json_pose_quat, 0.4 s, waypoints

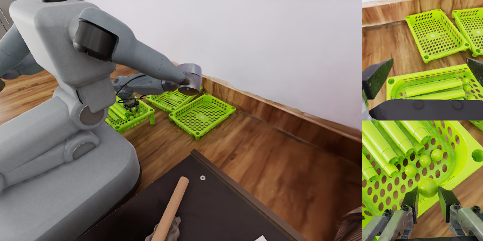R 237 81 169, 30 32 -90, 75 -67 1, 28. L 304 325 381, 79 -23 -57, -28 -96 -1, 101. Camera -249 -723 866, 58 49 -66, 64 -77 0
{"right": {"position": [0.237, 0.081, 0.169], "rotation": [0.088, -0.889, -0.400, -0.206], "gripper": 0.028}, "left": {"position": [0.304, 0.325, 0.381], "rotation": [0.063, 0.876, -0.126, 0.462], "gripper": 0.101}}

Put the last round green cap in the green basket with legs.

{"right": {"position": [0.209, 0.130, 0.149], "rotation": [0.101, -0.858, -0.470, -0.183], "gripper": 0.000}}
